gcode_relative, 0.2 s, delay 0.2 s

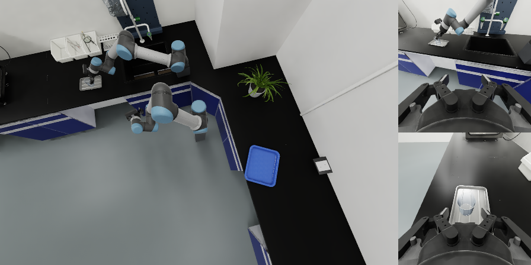R 931 -421 91, 70 -3 -72, -4 -100 0, 85. L 527 121 230, 14 -81 -57, -98 -17 0, 85. Camera 140 763 1468, -7 -23 -97, -95 30 0

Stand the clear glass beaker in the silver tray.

T1 G91 G1 X-5.1 Y0.5 Z4.7 A0.0 B0.0 C0.0 S85.0
